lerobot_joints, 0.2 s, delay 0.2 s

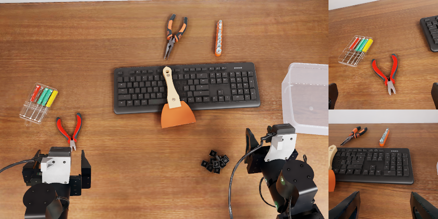R joints 13 22 5 -3 5 5, 254 -208 143, 93 11 -35, 10 -99 -5, 51. L joints -1 1 9 -32 -5 9, 214 263 135, 90 9 -43, 1 -98 -18, 94. Camera 27 35 897, 36 -2 -93, -3 -100 1
{"right_j1.pos": 12.9, "right_j2.pos": 22.4, "right_j3.pos": 5.2, "right_j4.pos": -3.4, "right_j5.pos": 5.5, "right_j6.pos": 5.0, "right_grip.pos": 54, "left_j1.pos": -0.5, "left_j2.pos": 0.9, "left_j3.pos": 8.9, "left_j4.pos": -31.7, "left_j5.pos": -5.1, "left_j6.pos": 9.4, "left_grip.pos": 100}

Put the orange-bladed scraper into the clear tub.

{"right_j1.pos": 22.0, "right_j2.pos": 46.1, "right_j3.pos": 19.5, "right_j4.pos": -3.0, "right_j5.pos": 14.7, "right_j6.pos": 10.3, "right_grip.pos": 48, "left_j1.pos": -0.5, "left_j2.pos": 0.9, "left_j3.pos": 8.9, "left_j4.pos": -31.7, "left_j5.pos": -5.1, "left_j6.pos": 9.4, "left_grip.pos": 100}
